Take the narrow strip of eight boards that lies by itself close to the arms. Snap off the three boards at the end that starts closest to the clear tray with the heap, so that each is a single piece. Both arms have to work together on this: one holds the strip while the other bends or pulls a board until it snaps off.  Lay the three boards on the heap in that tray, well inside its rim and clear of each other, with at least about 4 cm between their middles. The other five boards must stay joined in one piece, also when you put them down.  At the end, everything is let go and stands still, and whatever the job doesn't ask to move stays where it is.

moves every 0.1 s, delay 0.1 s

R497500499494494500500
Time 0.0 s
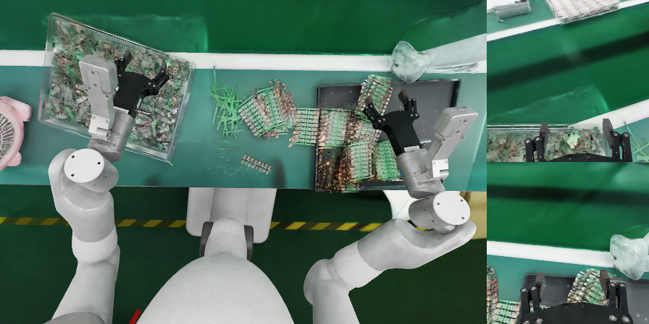C605 R580639253486559580599501517071e562630134 L446637274521559578597501474071e406629153

R495500498489488500500
R495497498488486499500
R491498496487486498500
R486498494487486498500
R483498493488485498500
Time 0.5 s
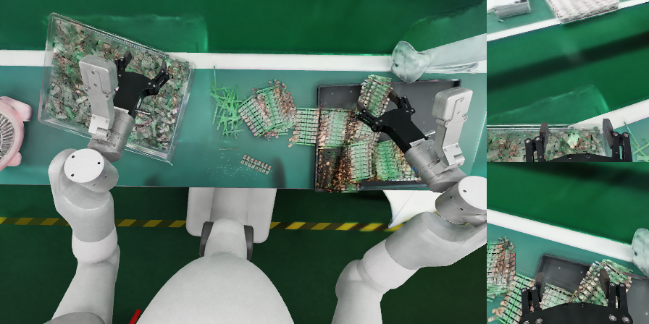C605 R573639250468574559592509539071e581621139 L446637274521559578597501474071e406629153

R480499491488485498500e544465511
R477500489488486498500e541463512
R478503486488486496500
R474503485489485497500
R485500492494491499500
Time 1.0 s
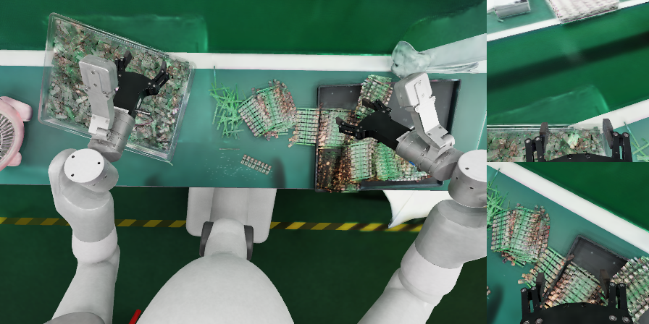C605 R559641242456585530578518560071e598606146 L446637274521559578597501474071e406629153

R485501492494493498500e522467510
R475506485491489498500e528454515
R485506485492491496500e521461515
R489503489494492496500
R478506485493489499500
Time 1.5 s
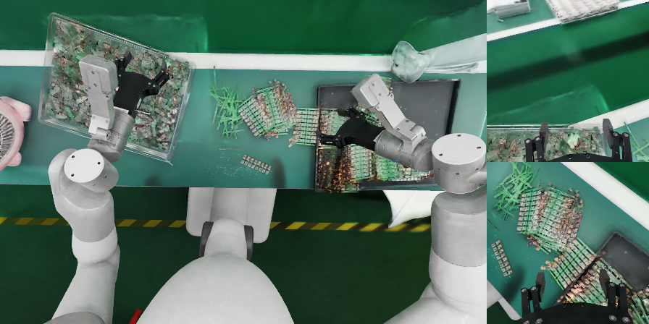C605 R549643235454588512568526569071e605593153 L446637274521559578597501474071e406629153

R479506487494490499500
R478506488495490499500
R474509484494488499500
R475509485494489499500
R476510485494489499500e497491521
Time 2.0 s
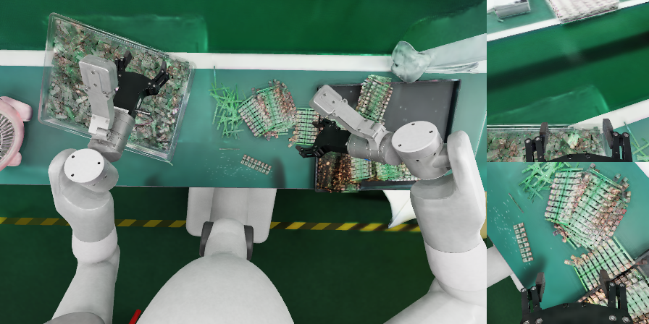C605 R537648226456589492554534577071e604590162 L446637274521559578597501474071e406629153

R475512482494488499500e496490523
R478510485496489498500
R478511484496488498500
R476514481496486498500
R478512483496488498500
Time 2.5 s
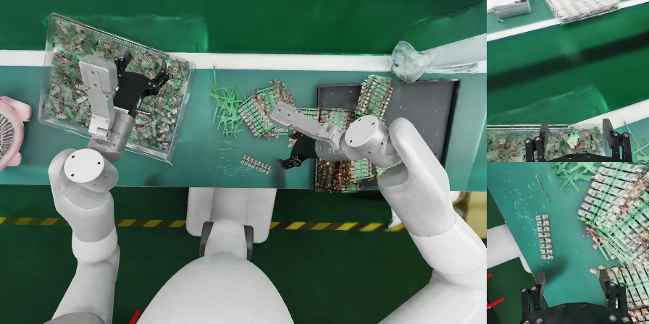C605 R525655216462589475537540584071e601588172 L446637274521559578597501474071e406629153

R478512483499488496500e490494522
R477515481502487493500e488494523
R482511485503490494500
R484510487506495494500
R486511487509498492500
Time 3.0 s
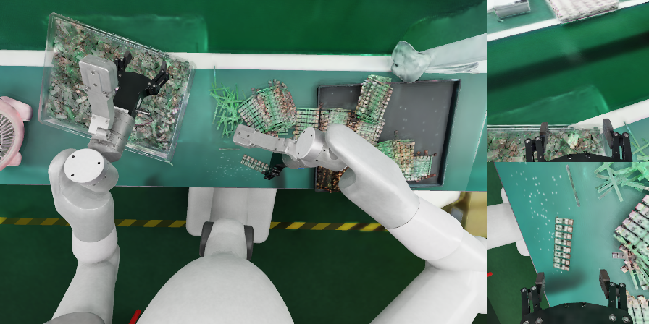C605 R515662207474592471527536589071e595585182 L446637274521559578597501474071e406629153

R490509490510498490500e490463528
R495505493507498492500e491475520
R496504495507499493500
R494505496507501494500
R494504494506501495500
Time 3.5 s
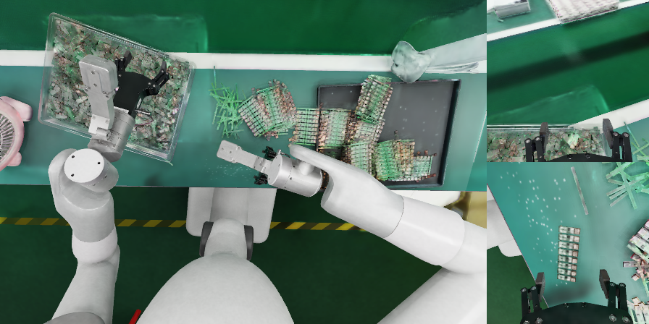C605 R511666203486598484531520593071e592575190 L446637274521559578597501474071e406629153

R495503495505501496500e491496510
R496503495504500496500e491495510
R497502498503500497500
R496502497505502495500
R497503496507504492500e482491517
